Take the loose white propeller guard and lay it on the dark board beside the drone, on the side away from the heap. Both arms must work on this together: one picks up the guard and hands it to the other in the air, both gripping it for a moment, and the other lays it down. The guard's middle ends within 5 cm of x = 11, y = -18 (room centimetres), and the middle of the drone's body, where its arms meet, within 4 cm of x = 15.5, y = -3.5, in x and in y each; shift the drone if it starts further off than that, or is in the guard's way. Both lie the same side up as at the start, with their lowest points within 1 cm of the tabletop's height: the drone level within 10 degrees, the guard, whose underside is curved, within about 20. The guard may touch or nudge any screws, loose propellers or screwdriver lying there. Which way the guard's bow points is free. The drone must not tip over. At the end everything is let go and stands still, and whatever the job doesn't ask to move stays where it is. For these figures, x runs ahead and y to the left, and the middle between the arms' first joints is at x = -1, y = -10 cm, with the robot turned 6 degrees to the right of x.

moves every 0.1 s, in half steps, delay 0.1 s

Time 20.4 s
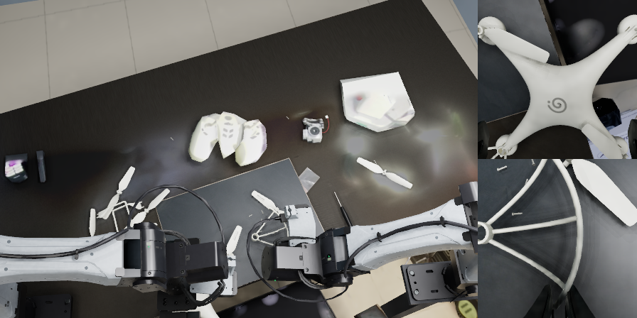C564 R519746314475589538596519519011 L474725292516599502501501400097

R508524494498496496500 L486518493495502512500
R510524495498496494500 L488520493495504512500
R508524494498496494500 L488518493495504510500
R510522495500496494500 L490514493495504510500
R510518495500496494500 L490508493496504508500
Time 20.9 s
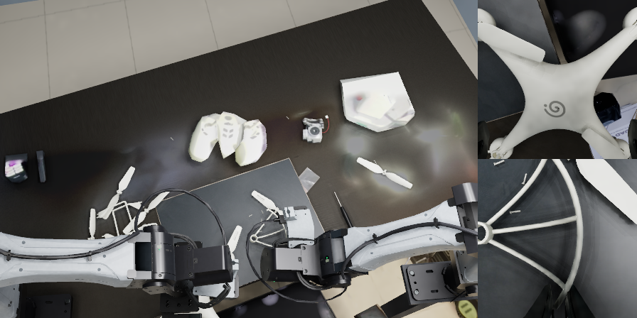C564 R519748313474589537596520519011 L473729292511599501501501400097

R512516495500496494500 L490504493496504506500
R512514495500496494500 L490502493496504506500
R512514495500496494500 L490502493496504506500
R512514495500496494500 L490502493496504504500
R510512497 L488502493498502504500
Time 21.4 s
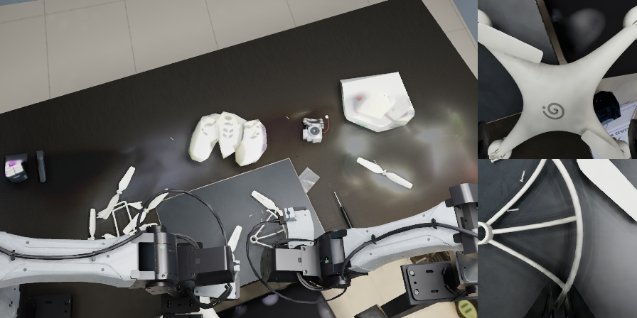C564 R519749313474589537596520520011 L473729292510600500500500400097

R506506498 L490502495
R506506498 L490502497
R506506498 L492502500
R506504498 L494500500
R506504498
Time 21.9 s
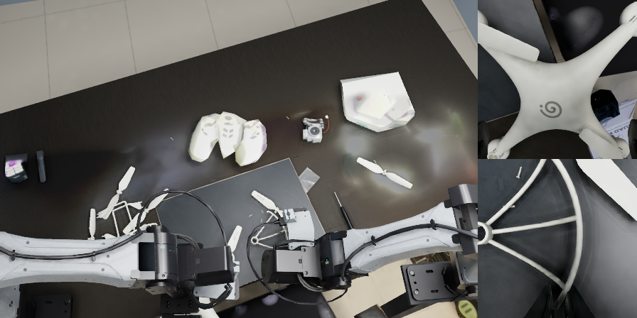C564 R519750313475589537596519521011 L473729291509600499500499400097

R506504498
R504504498
R504504498
R504502498
R502502498
R502502498
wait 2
R502502498498500498518 L498522502
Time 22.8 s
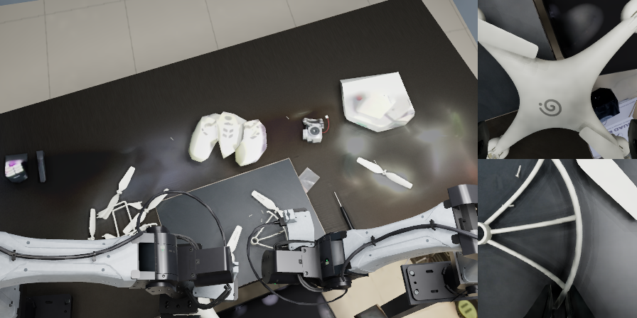C564 R519750313475589537596518521011 L472730291508600499500499400097

R502502500498500500518 L494546504
R504484496500502500511 L498566504
R514472493 L514568503
R525444485 L526556503500500492500
R531418482 L526552503
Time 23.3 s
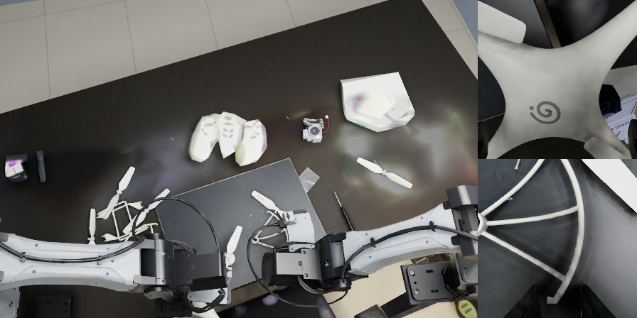C564 R521750311477590537596516522028 L469739291506600499500499400097

R519410487500504508500 L520542503
R510400495501506514500 L516528503
R508406498501506514500 L514518503
R508412500501506514500 L510516501
R504420502501506514500 L506516500
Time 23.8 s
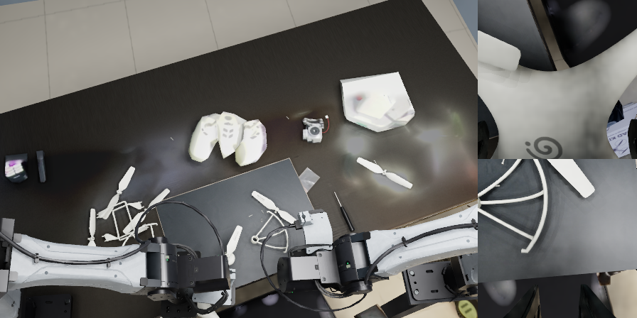C564 R529739308480591536597512523028 L471743291509600499500499400097

R500428502501506514500 L504516500
R496434502501504516500 L504516500
R490444503501504516500 L502514500
R486446503501504518500 L502508500
R484448503501506518500
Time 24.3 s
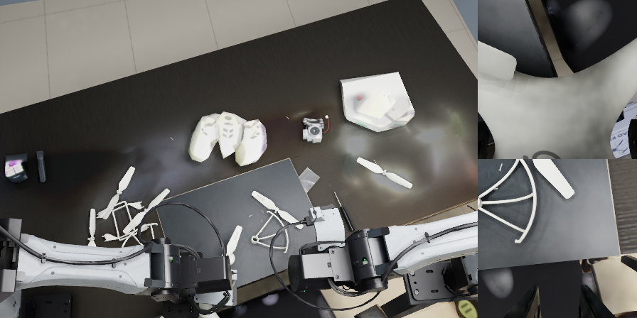C564 R533733308482592536597510523028 L472745291508600499500499400097

R484444503501506518500
R482442503501504520500
R482440503501504520500
R482446503501504520500
R480452503503504518500
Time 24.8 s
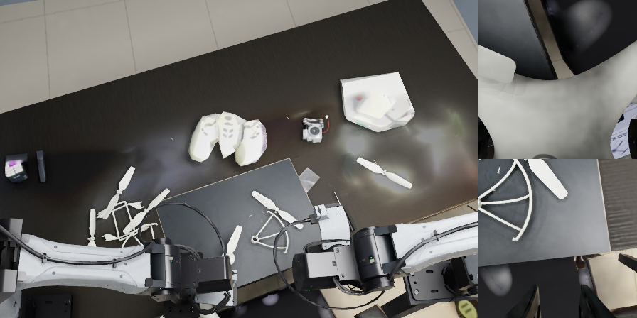C564 R534730308482592536597510523028 L472745291508600499500499400097

R478458503503504518500
R476460503501504520500
R474460505501506520500
R474460507501506520500
R476464507503506518500
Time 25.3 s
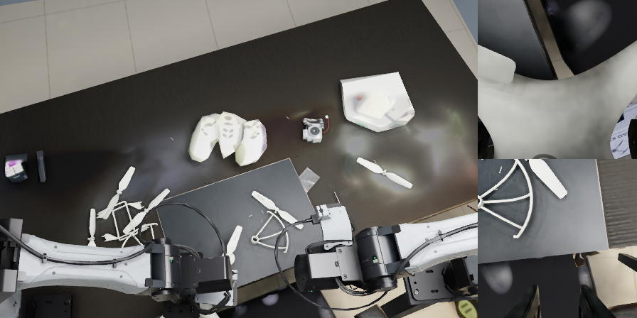C564 R534729307481592535597512523028 L472745291508600499500499400097

R484476507503504512500
R490490507504502506500
R496496506
R496498504
R496498502
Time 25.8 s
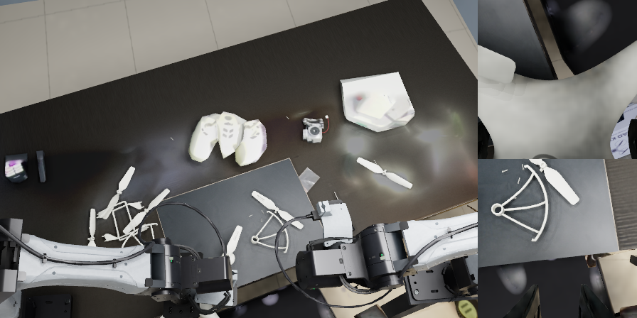C564 R532725307476590536596517521028 L472745291508600499500499400097

hold
hold
hold
hold
hold
L500498500500500500476
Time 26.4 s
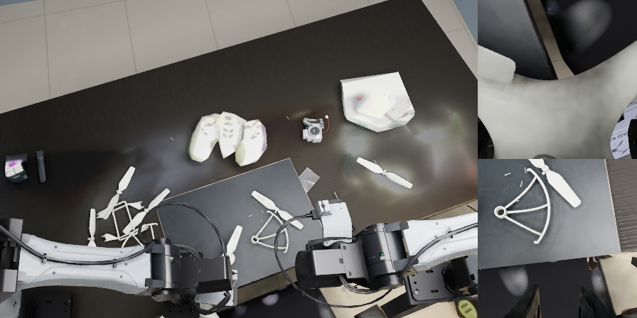C564 R532725308475590537596518521028 L472745291508600499500499400097

L500498500500500500476
L500498502500500500487
L500498500500500500493
L502498500500500500493
L502498500500500500493
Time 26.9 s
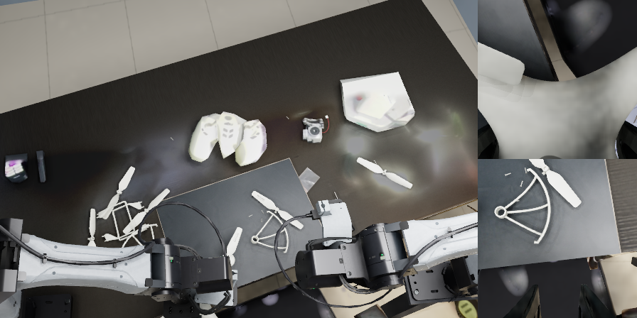C564 R532725308475590537596518521028 L472745291508600499499499400081

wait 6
L502486500
L502472500
L503448514
L501428526500502500490
L501434554500504498490
L498448572500506500504
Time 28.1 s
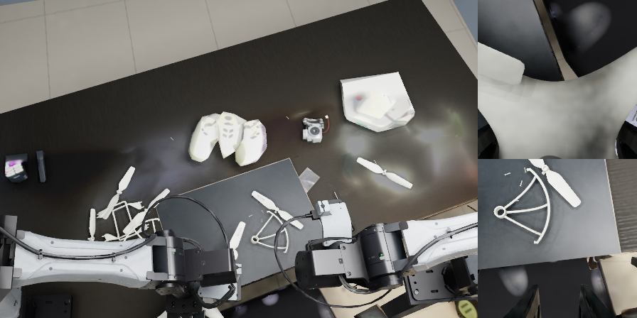C564 R532725308476590537596517521028 L474739294508600499500499400081

L491468556500506500500
L493480556500510502490
L497492558500512502490
L502494544500512502504
L505500558500508500500
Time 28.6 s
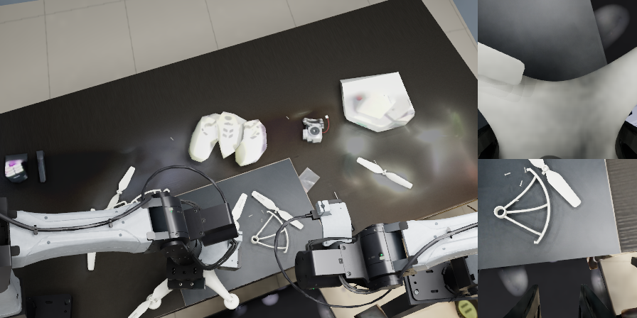C564 R532725308476590537596517521028 L474733307508600499498499400081

L505502564500510500490
L505502550500510500490
L503510552500508500504
L506516544500510500500
L508518544498510500490
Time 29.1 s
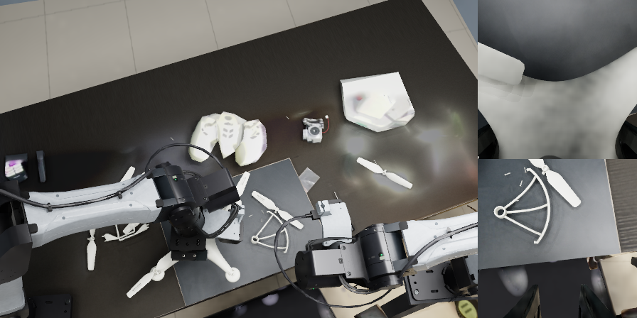C564 R532725308476590537596517521028 L475735319508600499496499400081

L504514532498506500490
L503516516500506498504
L506518504500506496500
L506524500500504496490
L502530500
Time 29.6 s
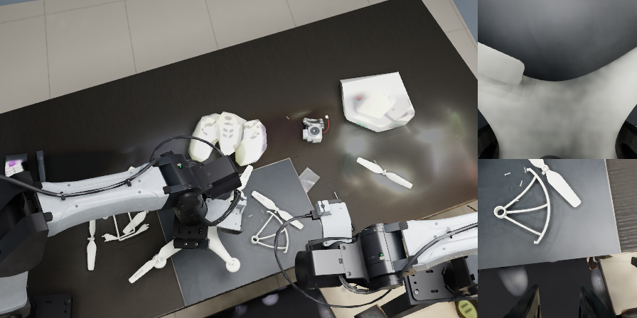C564 R532725308476590537596517521028 L476738325508600498493499400081

L496534498498502502504
L496530498
L496528498498500500490
L494528498
L492526496498500500504
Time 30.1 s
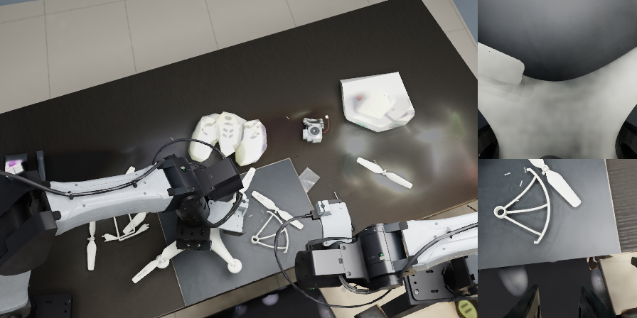C564 R532725308476590537596517521028 L477741325508600498492499400081

L494520496
L496516496498500500490
L496514496
L494512496498500502504
L492512496
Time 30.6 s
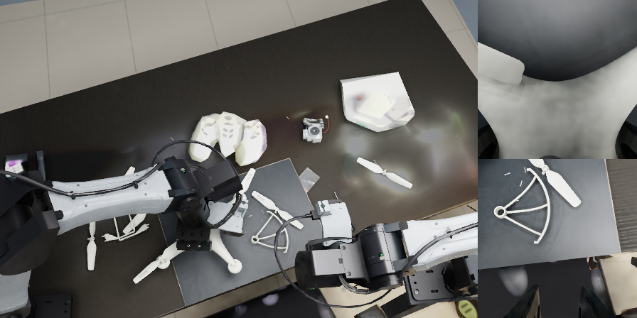C564 R532725308476590537596517521028 L477743326508600499492499400081

L492512496498500502490
L492510496
L494506496498500502504
hold
hold
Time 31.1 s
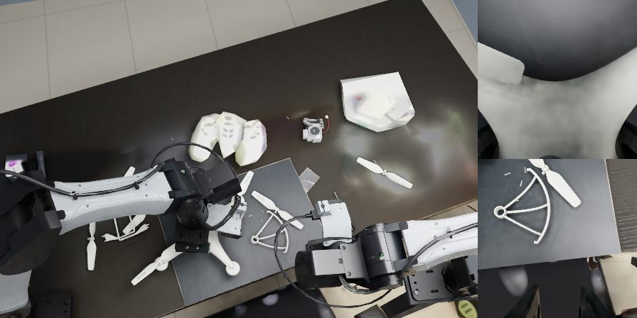C564 R532725308476590537596517521028 L476744325507600498492498400081

L500500500500500500490
L500500500500500500518
L500500500500500500518
L500500500500500500513
hold
hold
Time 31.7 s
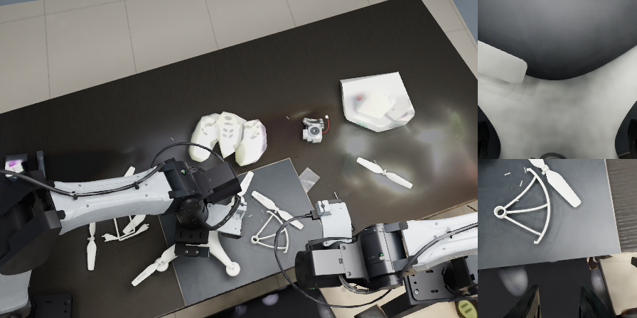C564 R532725308476590537596517521028 L476744325507600497492498400097

hold
L498484500
L498470502
L492434500
L490400499
L467370488
L443352477
L437374473
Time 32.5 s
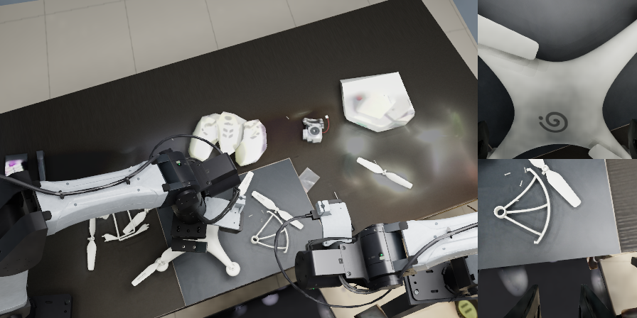C564 R532725308476590537596517521028 L474734325507600497492498400097

L445406473
L465450482
L479476489
L488482493
L494482496
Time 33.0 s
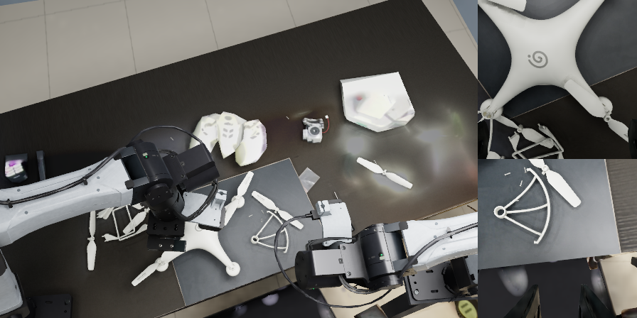C564 R532725308476590537596517521028 L467722322507600497492498400097

L494482498
L496482498
L498482498
L500484498
L500488500
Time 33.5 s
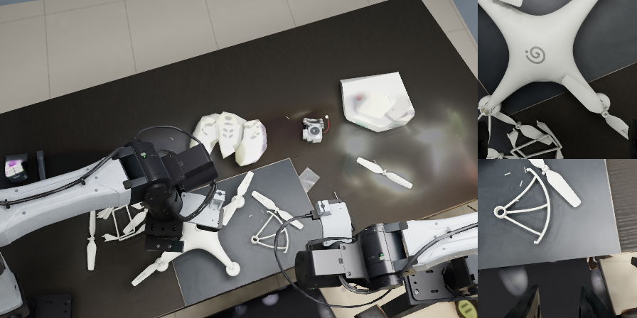C564 R532725308476590537596517521028 L466721321507600497492498400097

L502492500
L504496500
L504498502
hold
hold
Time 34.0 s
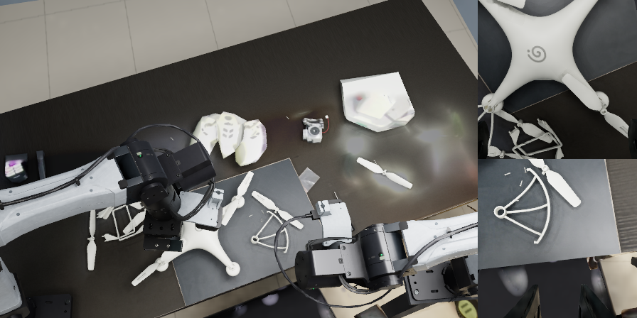C564 R532725308476590537596517521028 L466719321508600498492498400097

hold
hold
hold
hold
hold
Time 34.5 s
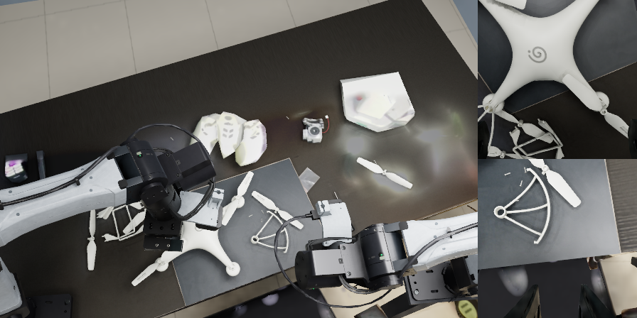C564 R532725308476590537596517521028 L466719321508600498492499400097

hold
hold
hold
hold
hold
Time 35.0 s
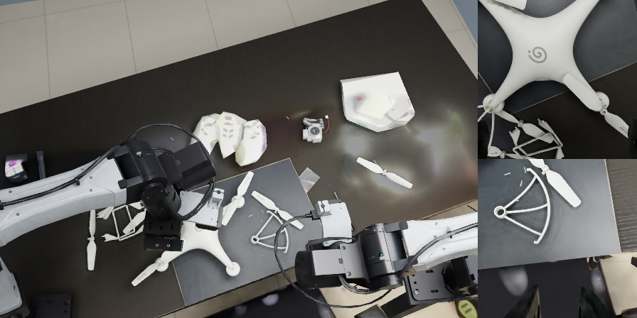C564 R532725308476590537596517521028 L466719321508600498492499400097

hold
hold
hold
hold
hold
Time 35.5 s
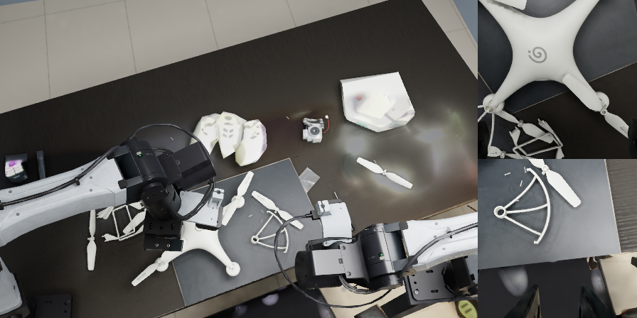C564 R532725308476590537596517521028 L466719321508600498492499400097

done
